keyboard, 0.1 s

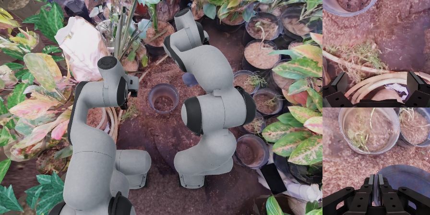R 208 857 541, 38 89 -25, 15 -32 -93, 5. L -194 826 316, 0 100 -4, 1 -4 -100, 85. Camera 1124, -1 95 31, 100 1 0

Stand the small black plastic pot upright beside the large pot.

R> d1 f2 s8 e3 l3 x5
